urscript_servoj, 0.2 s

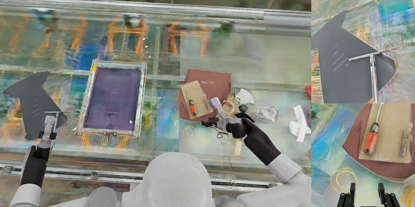R joints 111 73 -121 -110 104 42 -9, 463 -234 138, 45 33 -83, 48 -87 -8, 42. L joints -91 105 117 -90 -65 22 3, 356 686 83, 61 38 -69, 7 -90 -43, 31. Camera 23 53 1254, 43 1 -90, 6 -100 1
servoj([1.9340, 1.2661, -2.1118, -1.9149, 1.8079, 0.7298, -0.1576]) # right
rq_move(101) # right
servoj([-1.5962, 1.8276, 2.0470, -1.5705, -1.1316, 0.3849, 0.0439]) # left
rq_move(143) # left

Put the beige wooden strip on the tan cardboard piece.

servoj([1.8829, 1.4378, -2.1260, -1.9252, 1.9017, 0.6742, -0.3613]) # right
rq_move(98) # right
rq_move(141) # left
